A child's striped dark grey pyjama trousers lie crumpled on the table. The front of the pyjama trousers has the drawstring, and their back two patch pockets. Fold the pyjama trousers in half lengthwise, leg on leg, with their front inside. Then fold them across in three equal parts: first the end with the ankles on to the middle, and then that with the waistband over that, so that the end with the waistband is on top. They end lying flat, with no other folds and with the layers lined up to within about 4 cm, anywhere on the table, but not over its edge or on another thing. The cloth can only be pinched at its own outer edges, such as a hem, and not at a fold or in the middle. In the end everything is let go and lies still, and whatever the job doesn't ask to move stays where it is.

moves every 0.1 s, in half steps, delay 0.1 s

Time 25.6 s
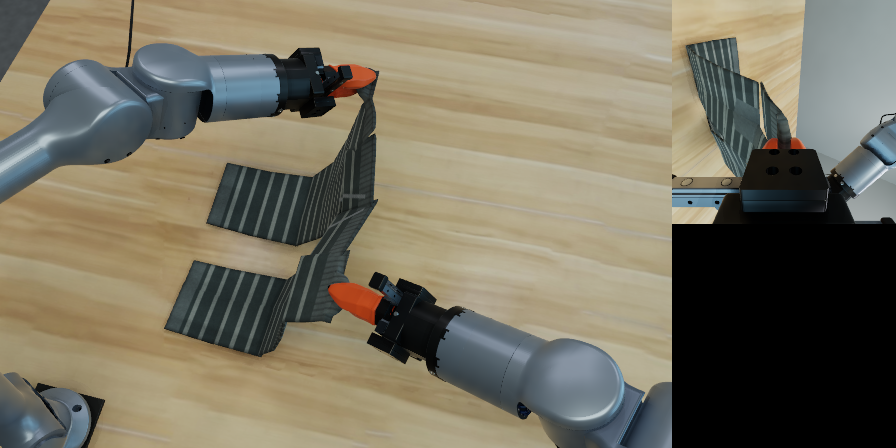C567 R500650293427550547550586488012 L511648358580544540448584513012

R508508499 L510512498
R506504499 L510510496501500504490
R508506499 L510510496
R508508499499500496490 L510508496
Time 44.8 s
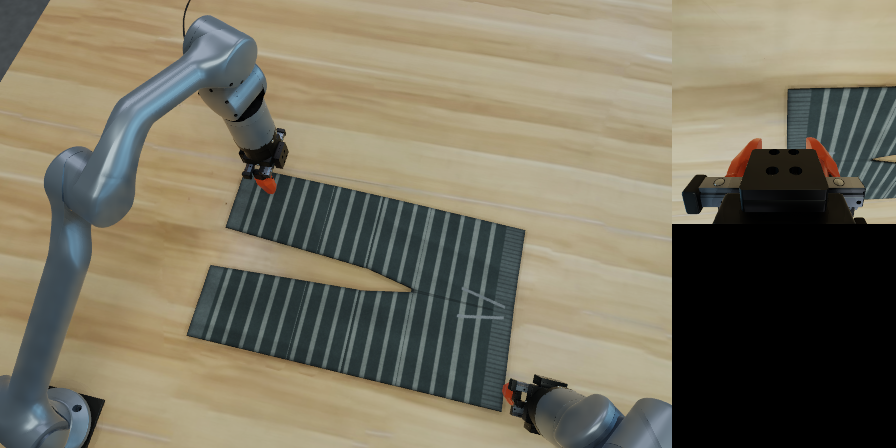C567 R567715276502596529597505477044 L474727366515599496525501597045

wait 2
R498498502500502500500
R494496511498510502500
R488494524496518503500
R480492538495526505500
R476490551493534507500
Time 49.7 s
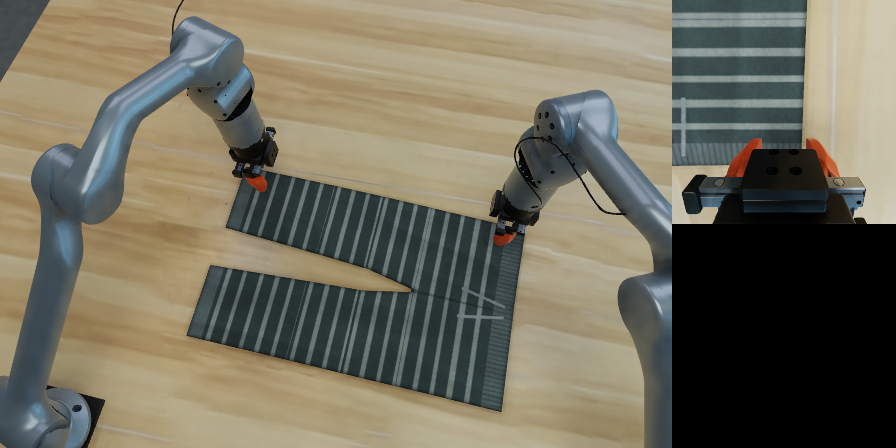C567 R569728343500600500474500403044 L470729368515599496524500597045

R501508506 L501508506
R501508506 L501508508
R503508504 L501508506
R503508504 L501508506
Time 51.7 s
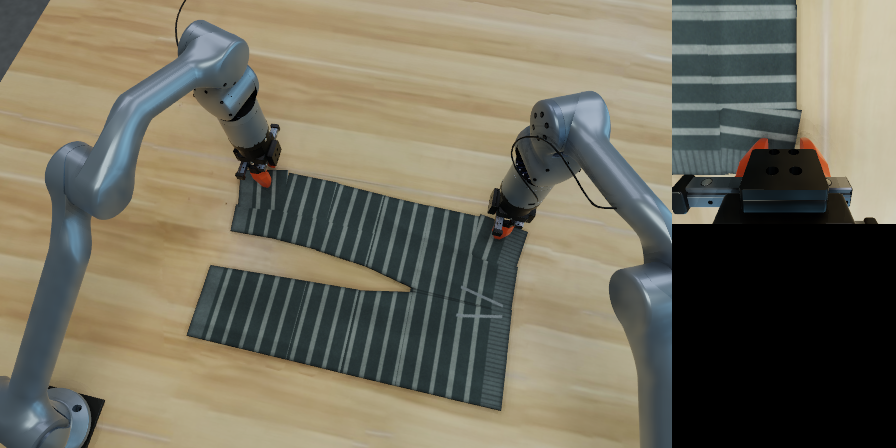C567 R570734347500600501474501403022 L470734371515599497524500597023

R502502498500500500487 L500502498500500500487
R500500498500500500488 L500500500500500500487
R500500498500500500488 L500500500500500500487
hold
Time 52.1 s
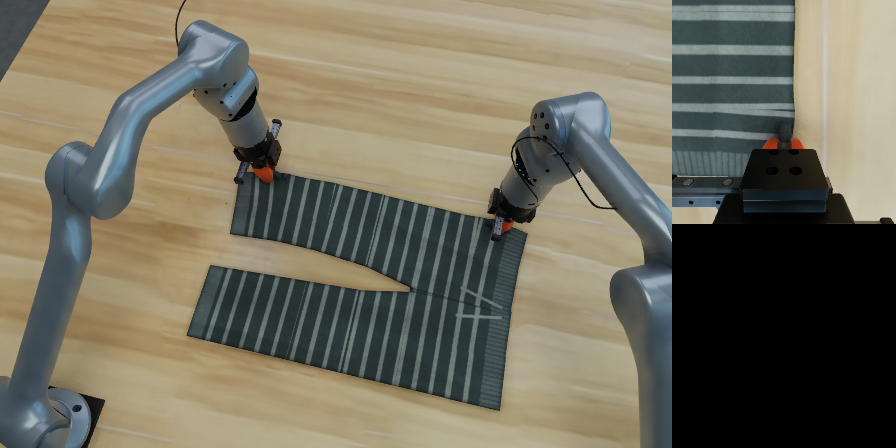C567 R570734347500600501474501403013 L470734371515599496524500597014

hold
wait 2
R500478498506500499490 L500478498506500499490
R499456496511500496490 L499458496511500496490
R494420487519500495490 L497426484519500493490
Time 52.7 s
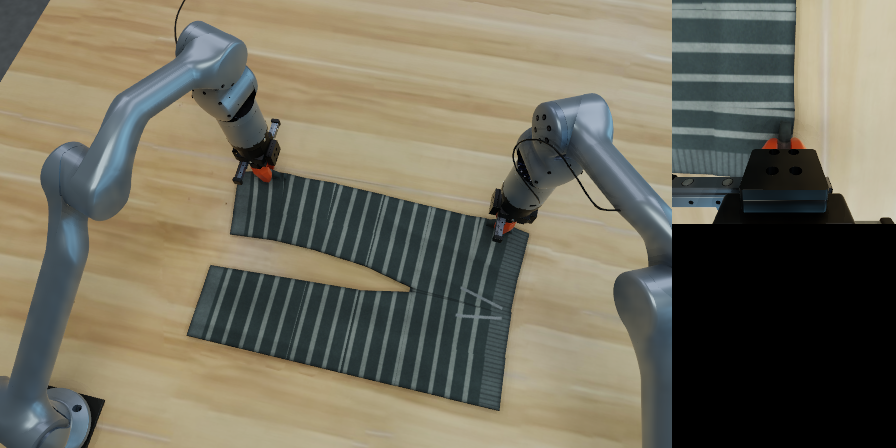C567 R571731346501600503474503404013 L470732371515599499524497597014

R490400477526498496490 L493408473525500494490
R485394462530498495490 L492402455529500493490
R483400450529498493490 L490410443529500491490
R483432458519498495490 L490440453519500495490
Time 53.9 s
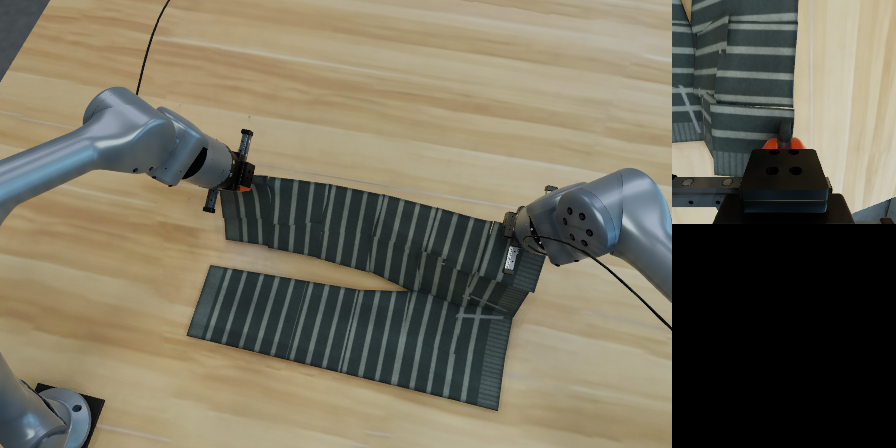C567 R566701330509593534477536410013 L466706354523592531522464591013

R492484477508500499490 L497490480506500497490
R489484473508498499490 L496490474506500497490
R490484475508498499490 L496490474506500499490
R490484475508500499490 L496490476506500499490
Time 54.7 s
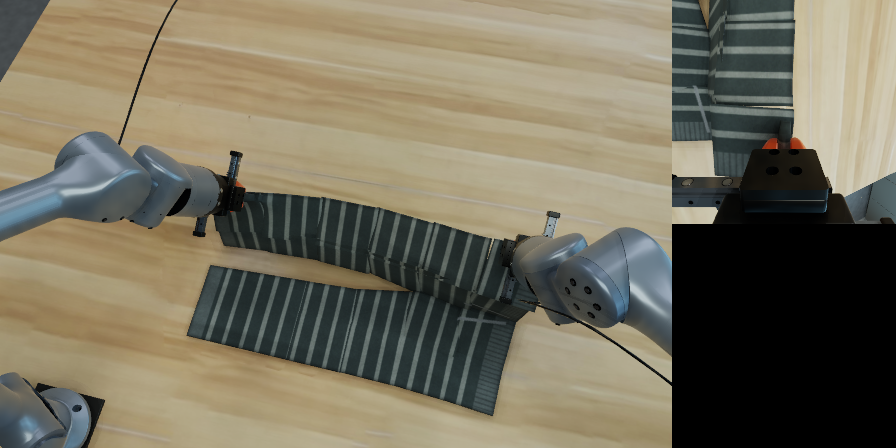C567 R564696321512589544478546414013 L464703346525589537521457588013

R492492475508500499490 L496498474508500499490
R489492471508500499490 L495498470508502497490
R487492472508498499490 L495498470506500497490
R489492473508498499490 L493498471506500499490
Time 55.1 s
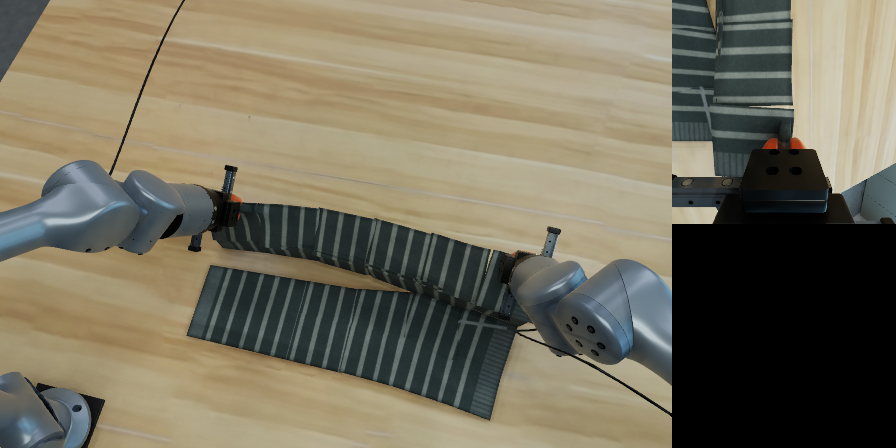C567 R563695316513586549478550417012 L462703341526587542521453586013

R489492471508498499490 L495498470508500499490
R489492471510498498490 L495498470508500497490
R491494481506498499490 L498498478
R491498481504498499490 L497500480504502499490
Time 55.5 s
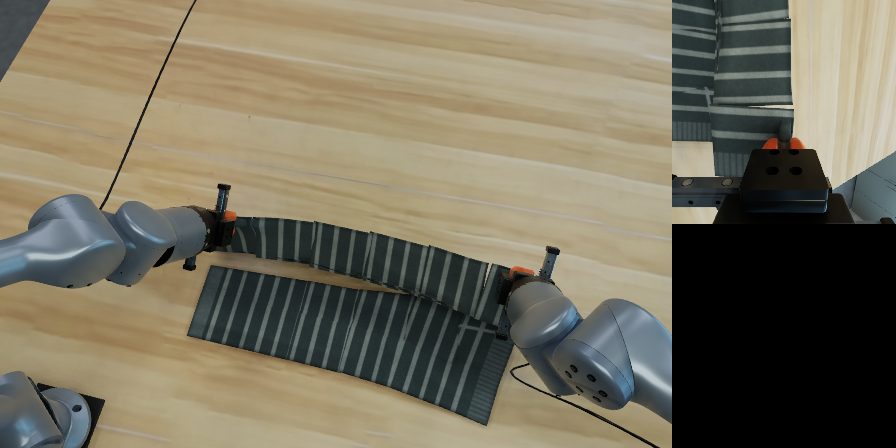C567 R561694311514583554479555419012 L461703335527585546520449584013

R492500477506500499490 L496502476506500499490
R489500473508500499490 L495502470508500497490
R489500473508498499490 L495502470508502497490
R489502473508498499490 L495504470506502499490
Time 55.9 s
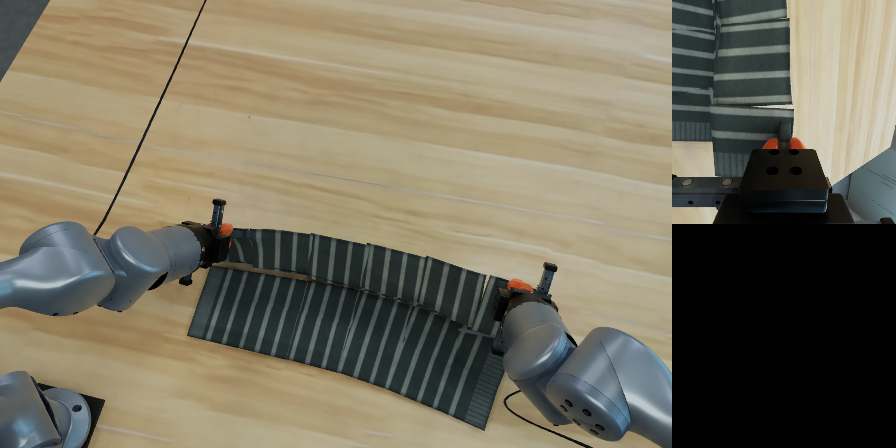C567 R560694306515581557480559422012 L460704331528583549519445581013

R489502473508498499490 L495504470506500499490
R489500473506498499490 L497504470508500497490
R490500479 L498502476506502497490
R493504481504498499490 L496504476504502499490
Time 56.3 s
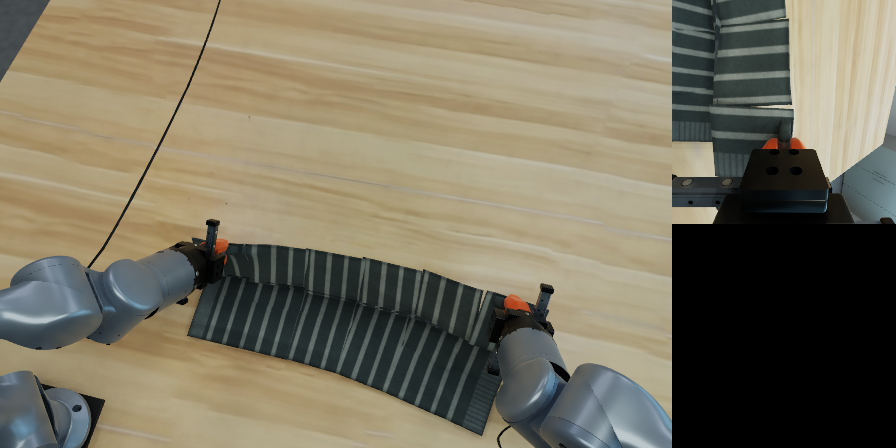C567 R559695301516578561480563425012 L458705325528580553519441579013

R492506477506498499490 L496506476504500499490
R489508473 L497508472504500497490
R490508475504498499490 L495508472504500497490
R492508475 L495508472504502499490
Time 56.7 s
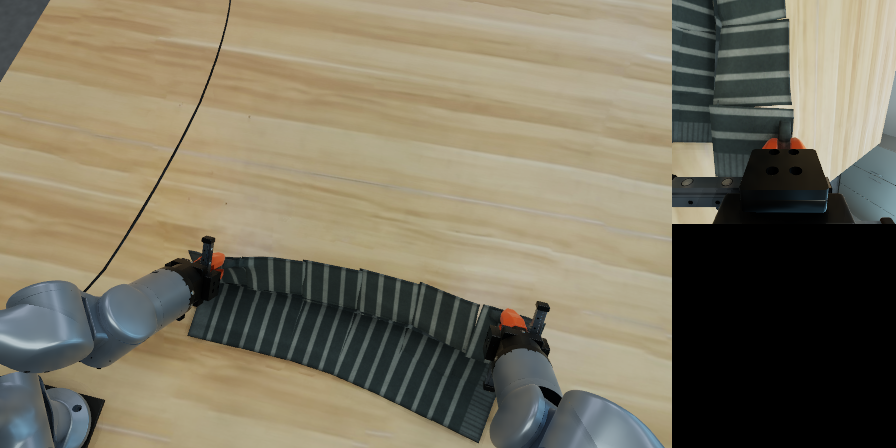C567 R558696297516576563481565427012 L457707321529578555518439577013

R491508473504498499490 L497508472506502499490
R492508475 L497508472
R492508479504498499490 L498508476
R493510481 L496508478504502499490
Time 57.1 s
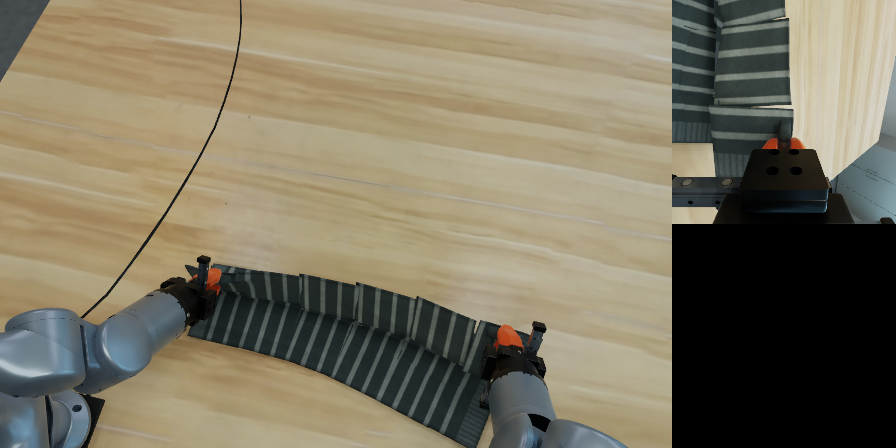C567 R557698292516574565481567429012 L456709315529576558517437575013

R492516479 L494512479
R492518477 L496514474504502497490
R492518477 L496514476504500497490
R492518477 L496514474504502499490
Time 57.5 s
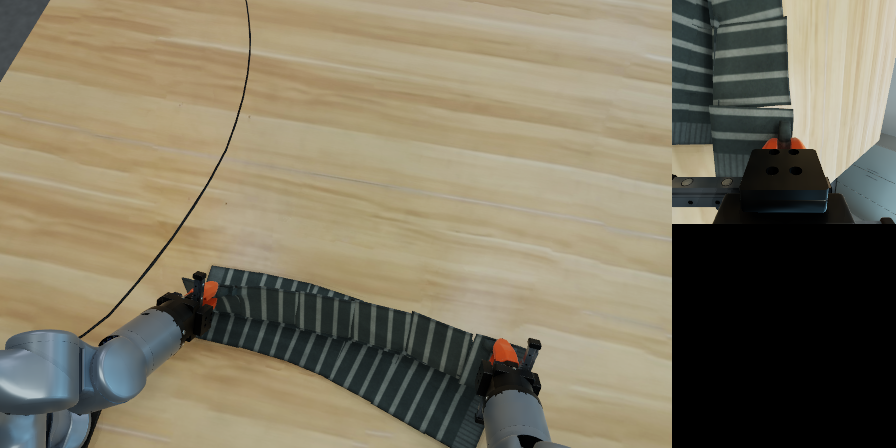C567 R555701288516573566481568429012 L455711311530574560517434573013

R492518477 L498514474504502499490
R492516475 L498514474504502499490
R495512481 L499510480
R495516485502498498490 L499510484502502500490
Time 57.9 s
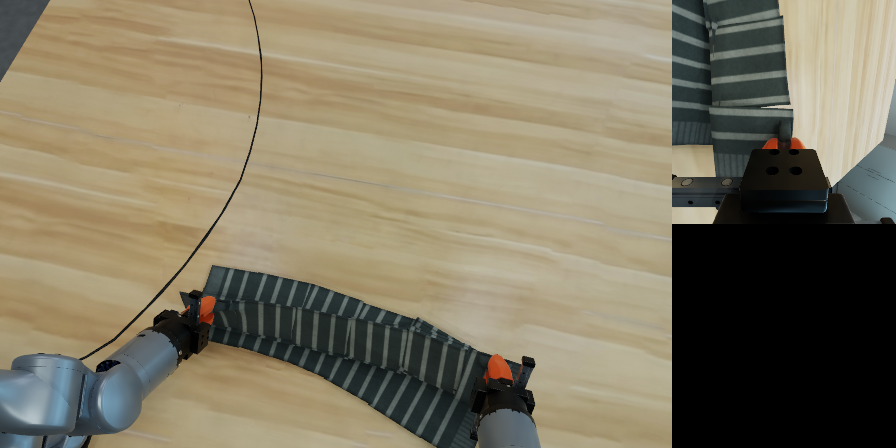C567 R554705283516573566481568429012 L454714307531572562516432572013

R495520485 L497514484504500499490
R493524483504500499490 L497516482
R493522483 L497514482502502502490
R493524481 L497514484504500499490
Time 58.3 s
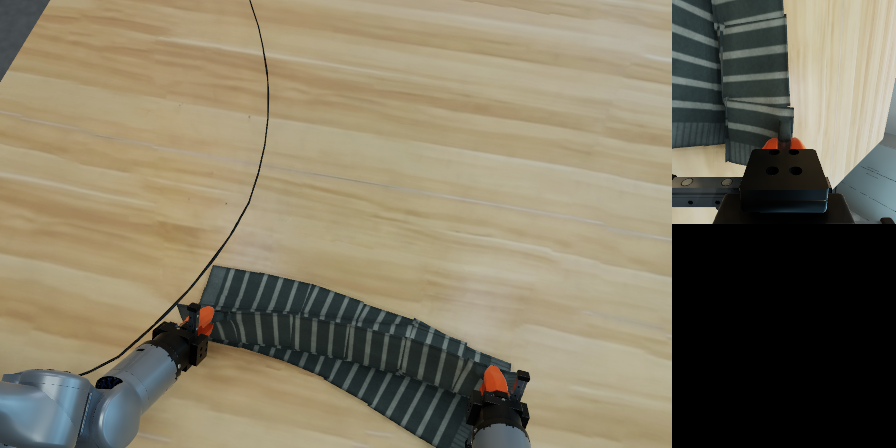C567 R554709280517572568481570431012 L453717304531571563516431570013

R493522483502498498490 L497516482
R495522483 L497514482502502502490
R495518485 L498510486
R496518489502498500490 L498510490502502500490
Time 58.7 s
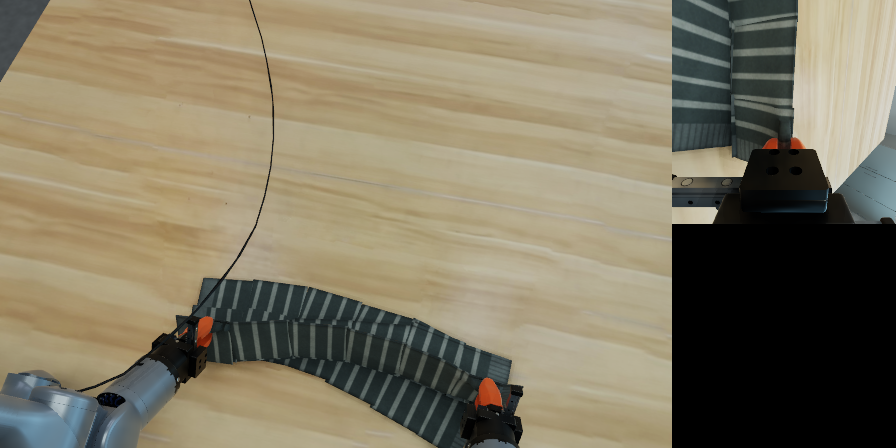C567 R553713277517571568483571431012 L452719301531570565515429569013

R495518493 L499510494
R497518494 L499508496
R497516494 L499506496
R499516494 L499506496
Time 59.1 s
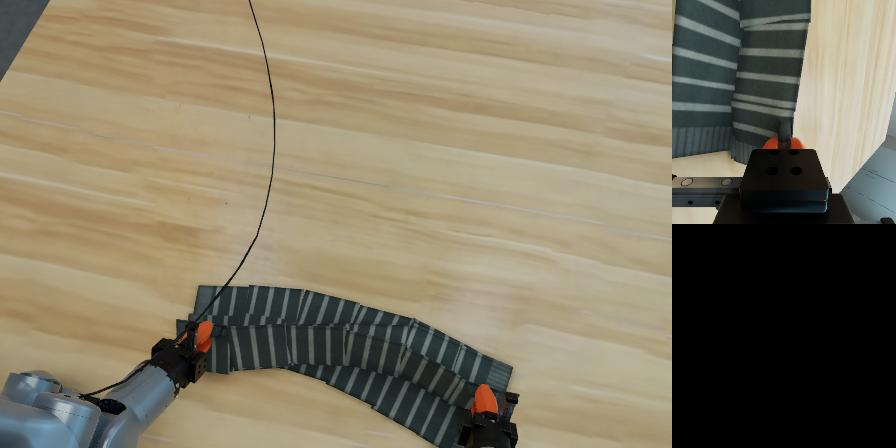C567 R552717276517570569483571432012 L452721300531569565516429568013

R497514494 L501506496
R497512496 L501506496
R497510496 L499506496
R499510496 L499504496
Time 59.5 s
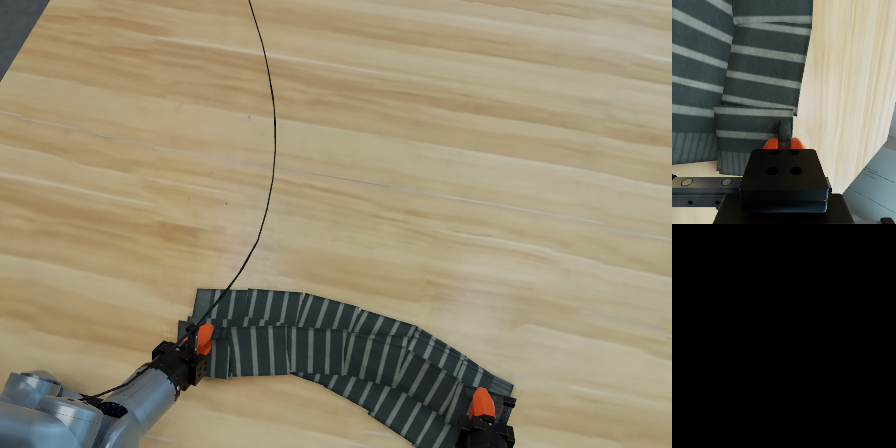C567 R552719275517570569483571432012 L452723299531569565516429568013

R499510494 L502504498
R497510494 L502504498
R497510496 L500504498
R497510496 L500502498
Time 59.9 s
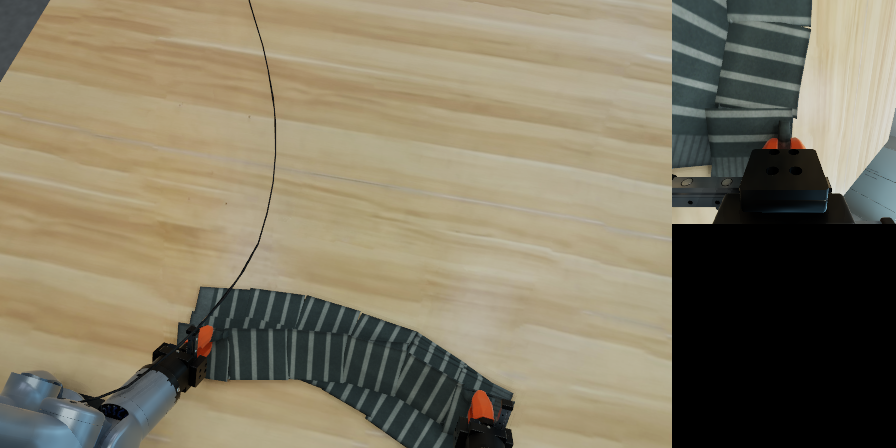C567 R552721274517570569483571432012 L452723298531569565516429568013

R499510496 L499502496
R497510496 L499504496
R497510496502500500490 L500504498
R497510494 L502504498
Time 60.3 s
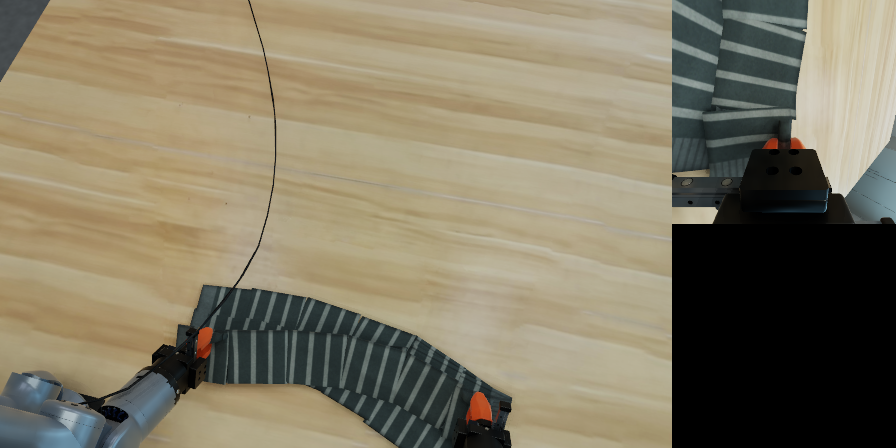C567 R552723274517570569483571432012 L452724298531569565516429568013

R499508494 L502504498
R500504498
hold
hold
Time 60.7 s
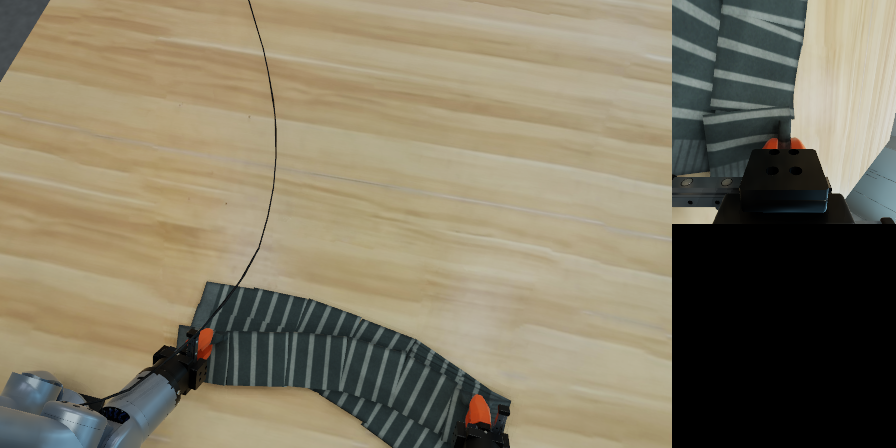C567 R552724273517569570483572433012 L452725298531569565516429568013

hold
R498500500500500500514 L500500498500500500514
R498500500500500500510 L500500500500500500510
R498500500500500500508 L500500500500500500507
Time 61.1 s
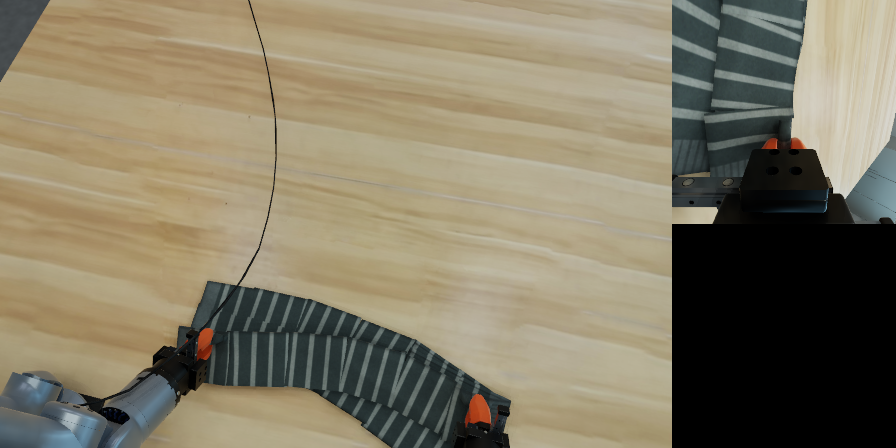C567 R552724273517569570483572433017 L452725298531569565516429568018

hold
hold
hold
R500496498500500500516 L500496498500500500516
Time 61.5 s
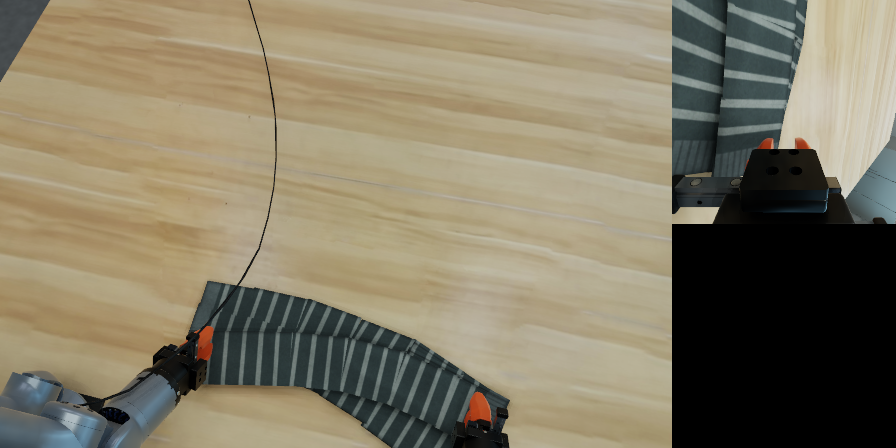C567 R551724273517569570483572433021 L452725298531569565516429568022

R499492496500500500516 L500492498500500500516
R499484494500500502517 L502490498500500500517
R497476492500500502509 L499490496500500500509
R496472490500500502505 L501490496500500498505
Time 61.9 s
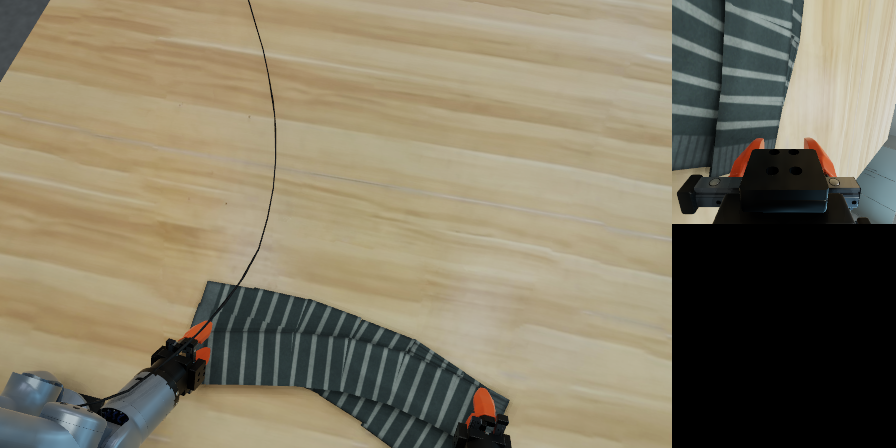C567 R552722273518569570483572433042 L451723297531569565516429568042

R496472490 L501490496
R496472490 L499490496
R497470492 L501490496
R497476492 L502492498
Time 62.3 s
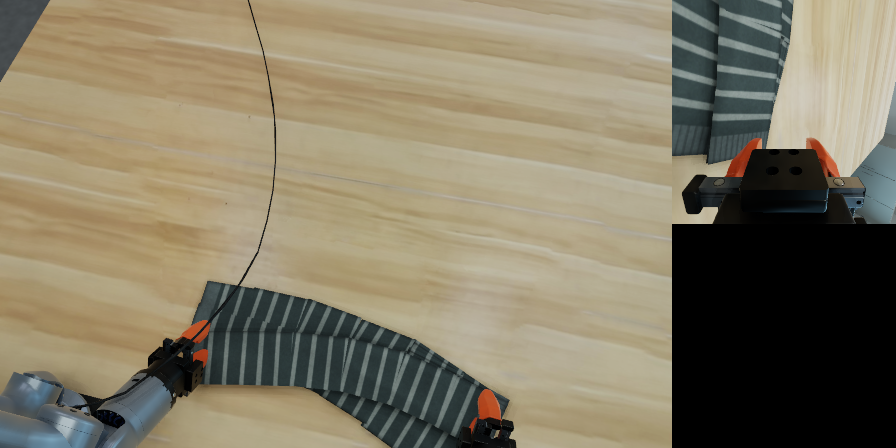C567 R552716271518569570483572433044 L451722297531569565516429568045

R501478494 L502490498
R507476495 L500490498
R510474496 L501490496
R508474497 L499490496
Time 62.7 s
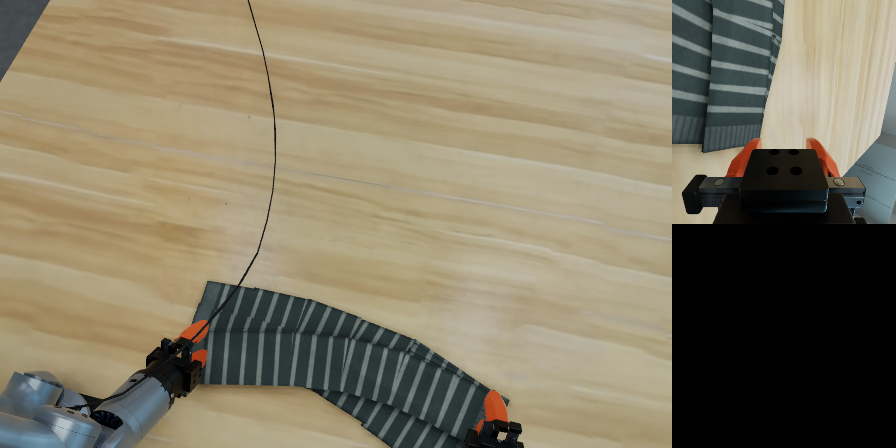C567 R553711270518569570483572433044 L451720296531569565516429568045

R508472497 L501490496
R510472496 L502490498
R508478497 L502492498
R508480497 L500492498
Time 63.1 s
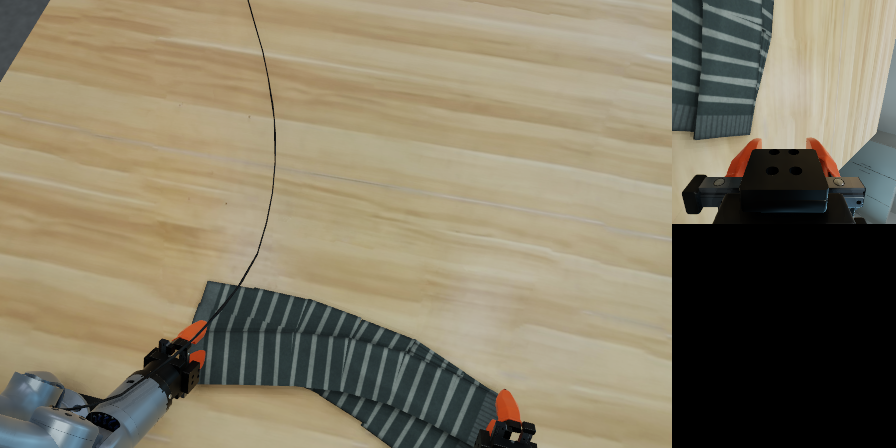C567 R555706270518569570483572433044 L451718296531569565516429568045

R512478498 L499490496
R514476500 L501490496
R514476500 L501490496
R514476498 L499490496
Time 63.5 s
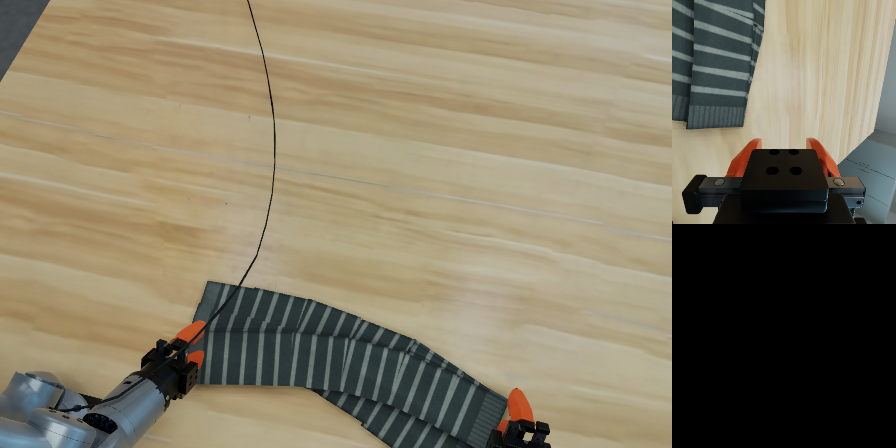C567 R558701269517569570483572433044 L450716295531569565516429568045

R512478498 L502490498
R510480498 L502492498
R506488499 L500496498
R506490499 L500496498
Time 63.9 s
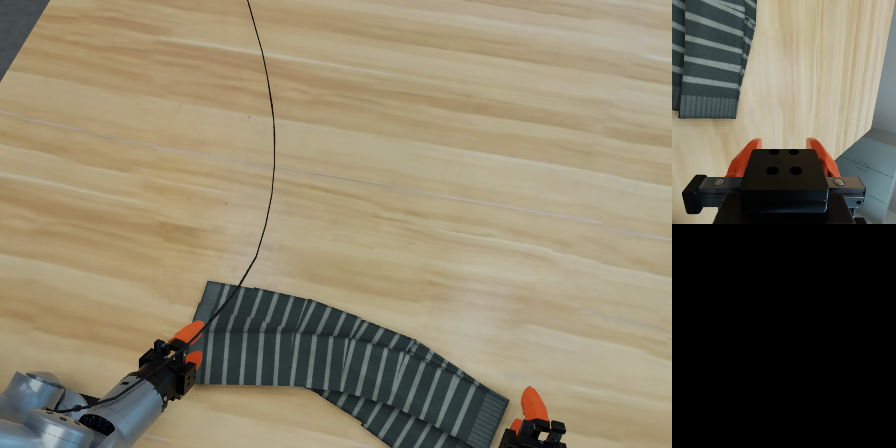C567 R560697269517569570483572433044 L450715295531569565516429568045

R508488499 L500494498
R508486499 L502492498
R506486499 L502494498
R506488499 L502496498
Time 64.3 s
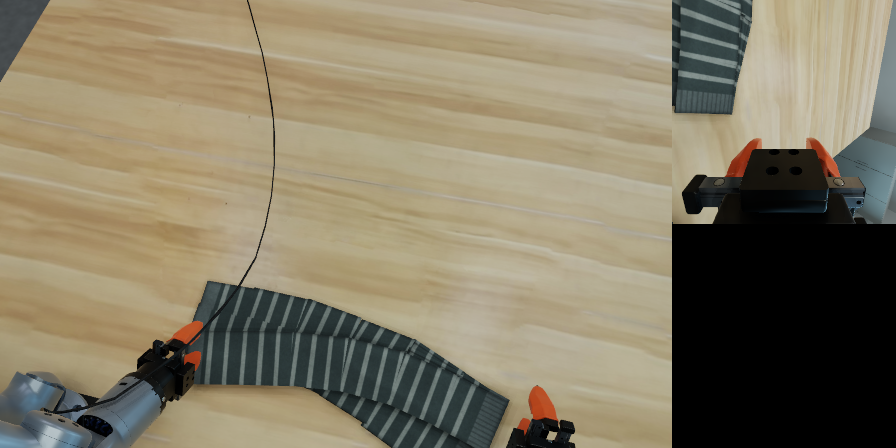C567 R562695269517569570483572433044 L450714295531569565516429568045

R506490499 L500496498
R506492499 L500494498
R506492499 L502496498
R504492499 L502496500
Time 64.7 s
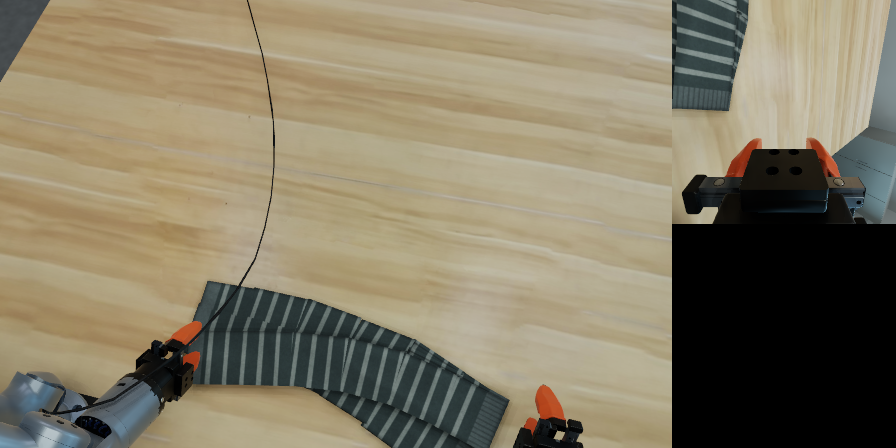C567 R563693269517569570483572433044 L450713294531569565516429568045

R504492499 L500496500
R504492499 L500496498
R506492499 L500496498
R506492499 L502496498
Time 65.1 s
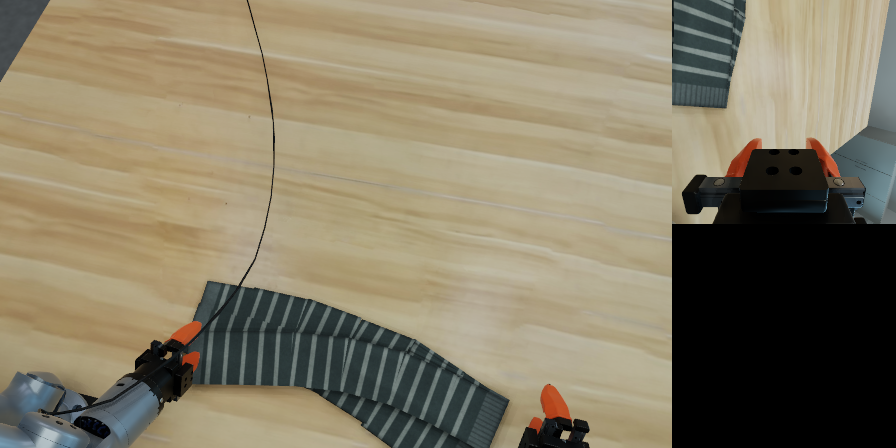C567 R564691269517569570483572433044 L450713294531569565516429568045

R504492499 L502496500
R504492499 L500496500
R504492499 L500496500
R504492499 L500496498
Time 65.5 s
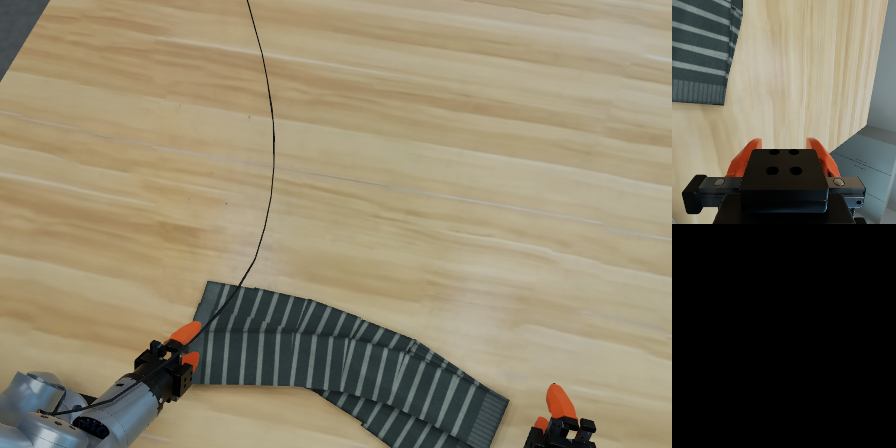C567 R565690269517569570483572433044 L450712294531569565516429568045

R502496500
hold
hold
hold
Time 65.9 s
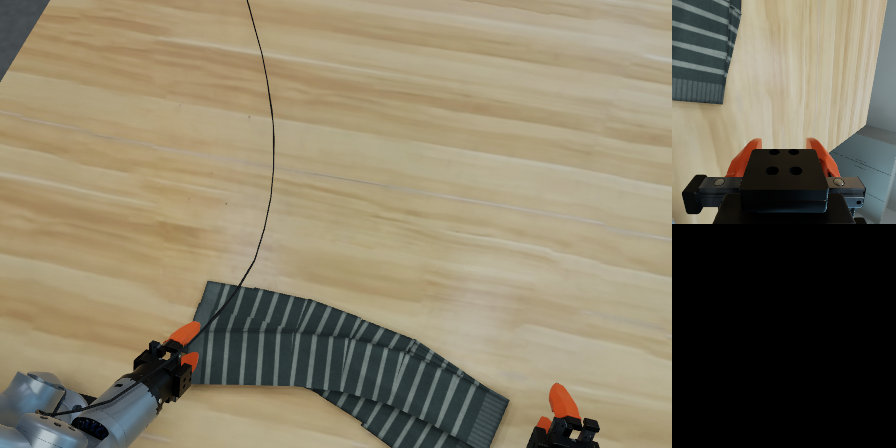C567 R566689269517569570483572433044 L450712294531569565516429568045

L500504500498498502500
L494514501492494512500
L488528502483488521500
L486536502474482525500
L488540502464478526500
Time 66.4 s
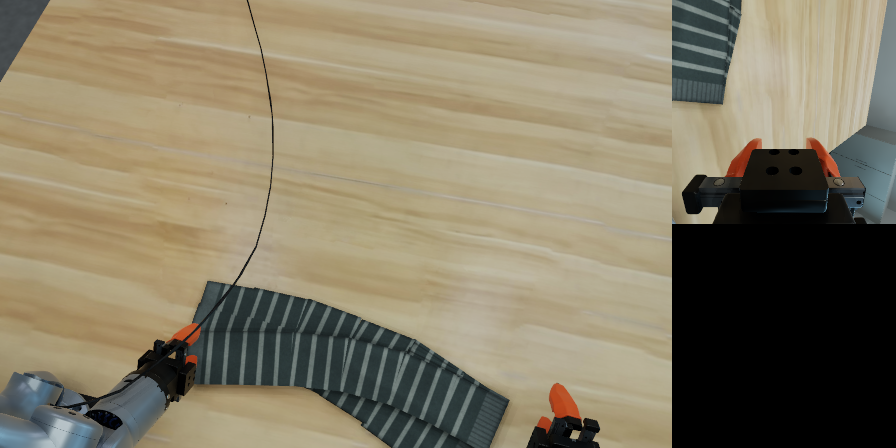C567 R566689269517569570483572433044 L448716293521578560519437575045

L492538501458476525500
L500534502455476520500
L511526504451476512500
L518518509452478504500
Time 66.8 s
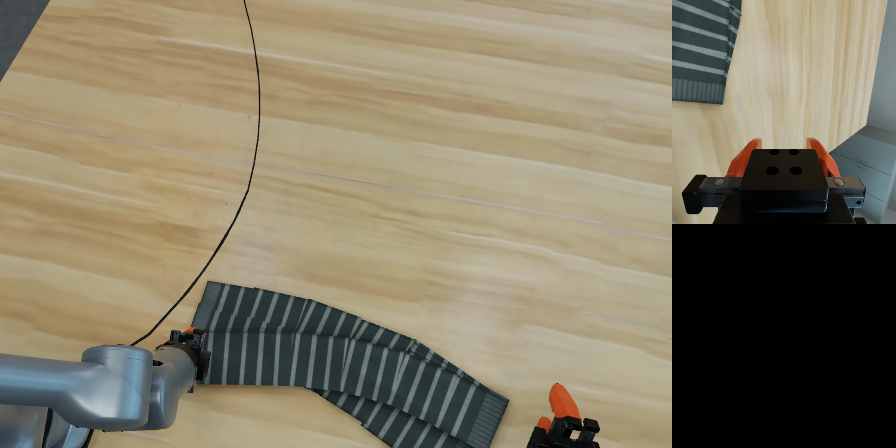C567 R566689269517569570483572433044 L448723292500594533515467593045

L521510517457480497500
L522504521464482494500
L520500521475486494500
L511500514485492496500
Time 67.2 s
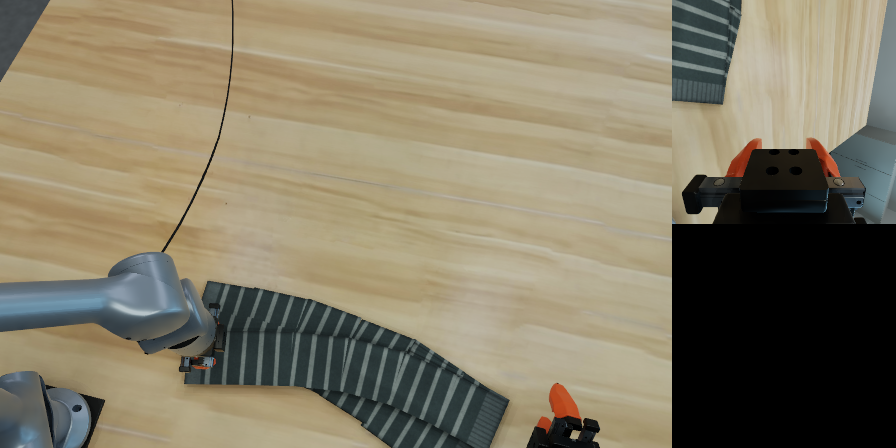C567 R566689269517569570483572433044 L453725294499600504503496600045

L503500508493496497500
hold
hold
hold
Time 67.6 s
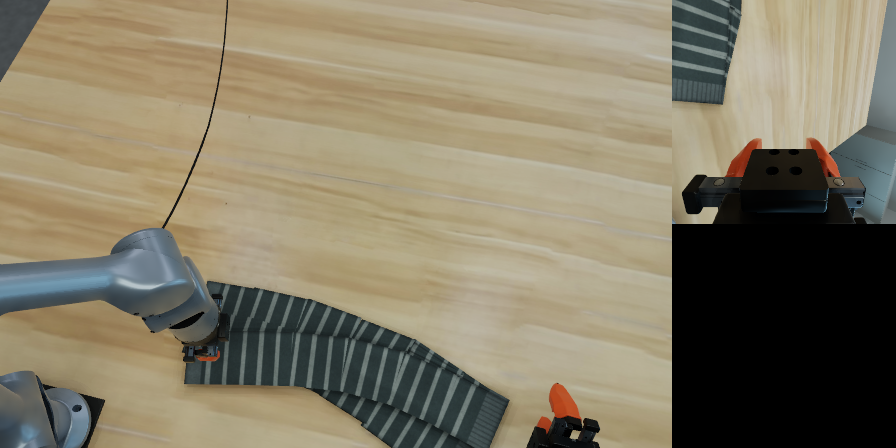C567 R566689269517569570483572433044 L453725296501600500500500600045

hold
R502506500496502499500
R503524495485506496500
R505546491475514494500
R502566489465520496500
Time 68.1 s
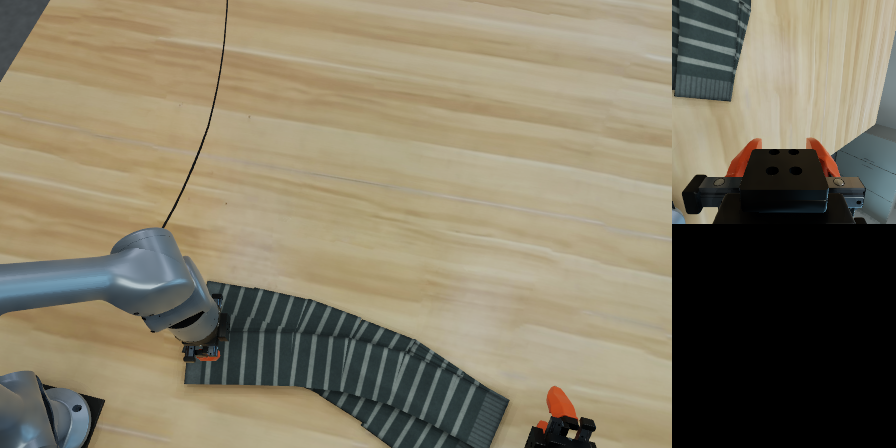C567 R566693268520574564482567428044 L454725296501600499500501600045

R496578489457522499500
R489580494452522504500
R476580502451520512500
R468574514455520520500
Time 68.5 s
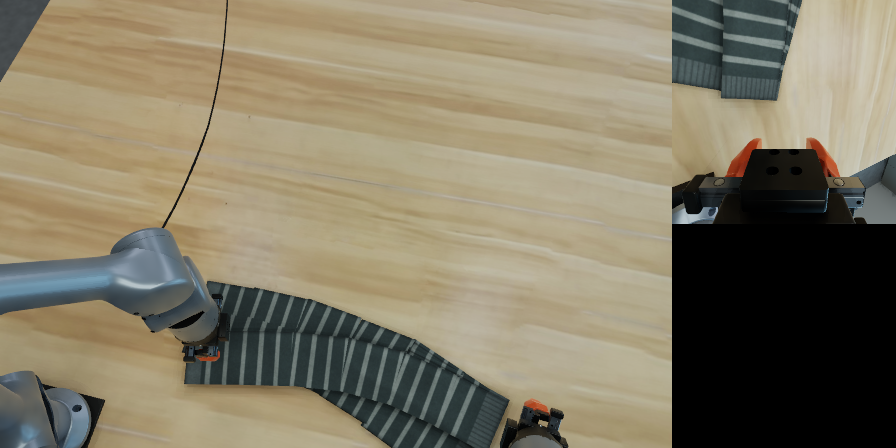C567 R563709265524591533472539413044 L454725296501600499500501600045

R466564524461516523500
R465552534468514526500
R472540537476510526500
R482528536486508523500
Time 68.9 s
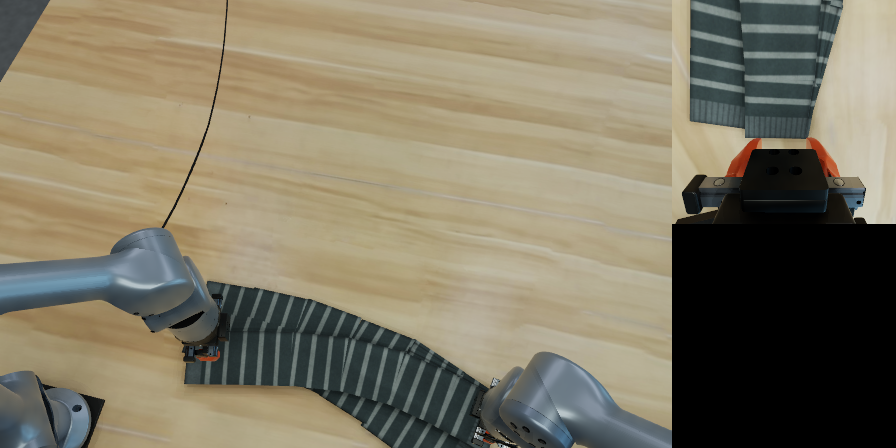C567 R554721269508600506460508409044 L454725296501600499500501600045

R492516524492506513500
R500506510
R503502504
hold
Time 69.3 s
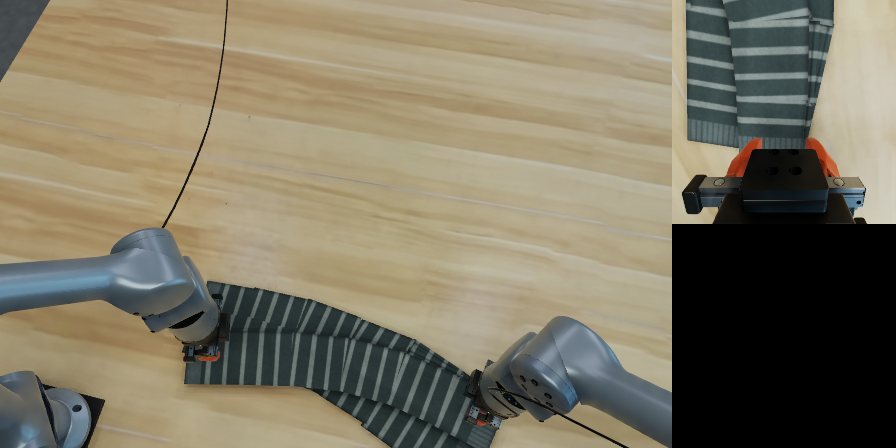C567 R552724273499600500457500410044 L454725296501600499500501600045

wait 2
R500504502 L500504500
R503508504 L498508502
R503510504 L499510504
R504508501 L499508504
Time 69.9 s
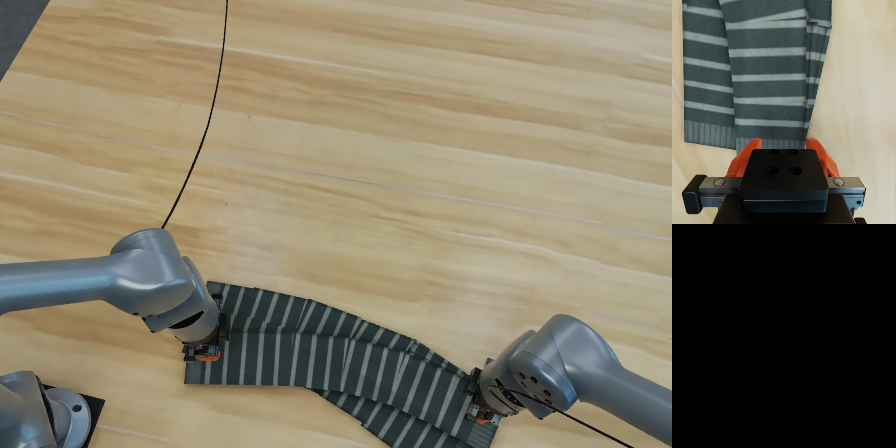C567 R552724274499600501457500410044 L454725296501600500500500600045

R502508502500500498492 L499508504500500502492
R503508504500500498492 L499508504500500502492
R503510504500500500495 L499510504500500502495
R505508503 L499510504
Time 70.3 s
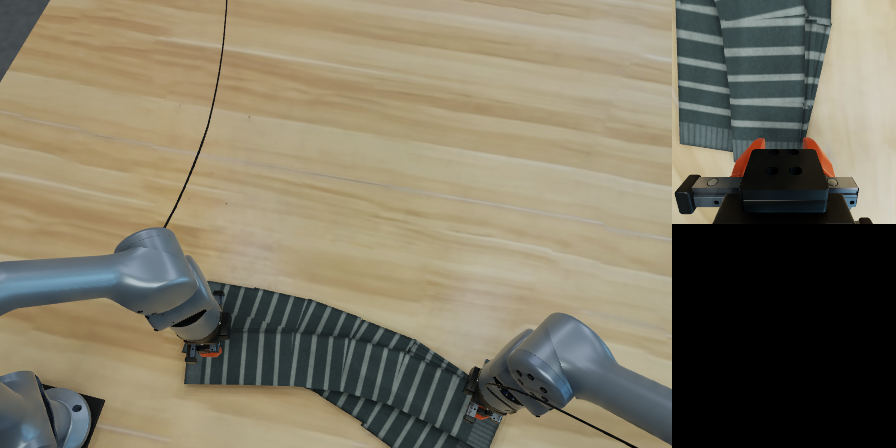C567 R553726275500600500457500410038 L454727297501600500500500600038

R505508503 L499508504
R503510504 L499508504
R503510504 L499510504
R504508501 L499510504
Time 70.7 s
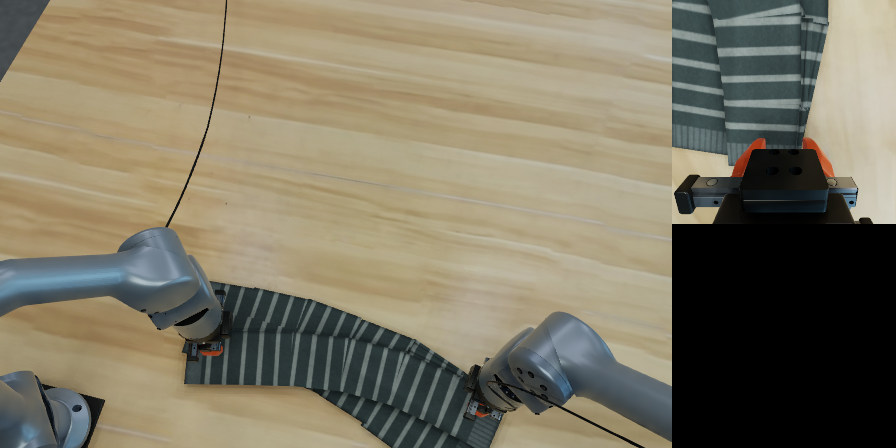C567 R553728276499600501457500410037 L454728297501600500500500600038

R504508501 L499508504
R503508504 L499508506
R503510504 L499510506
R503508504 L497508505
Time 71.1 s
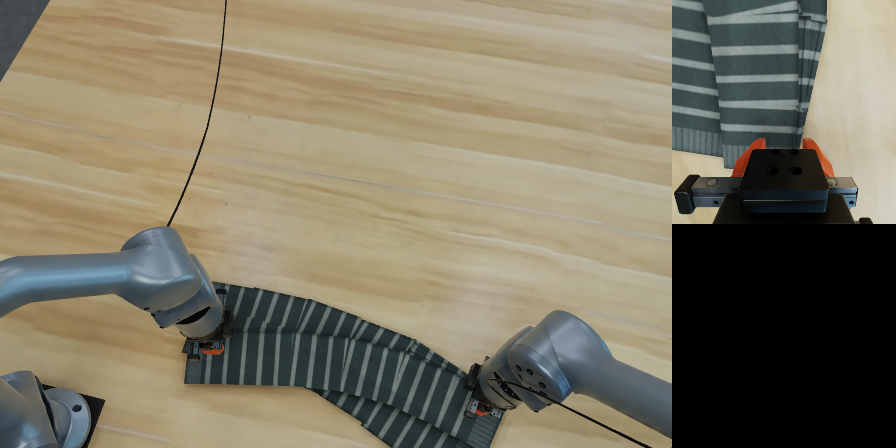C567 R553729276499600501457500410037 L454730298501600500500500600038

R504508501 L497508505
R503508504 L499510506
R505510503 L499510506
R503510504 L499508504
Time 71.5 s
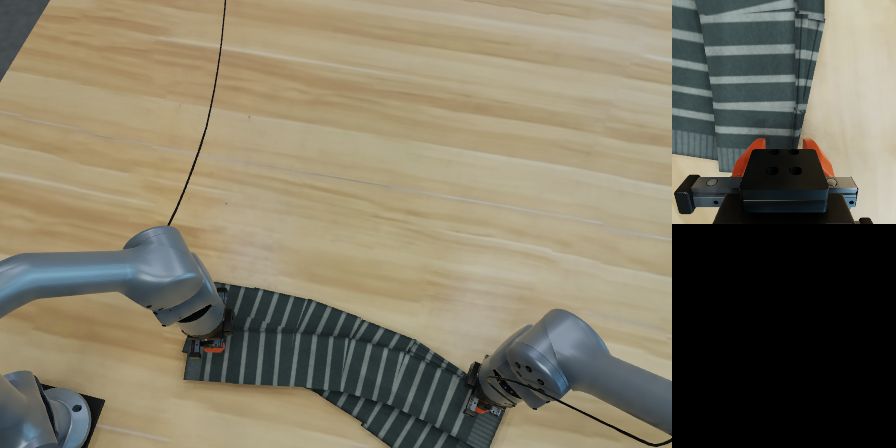C567 R554731277499600501457500410037 L454732299501600500501500600038

R502508502 L499508504
R500500500 L500500500
R500500500 L500500500500500500500
hold
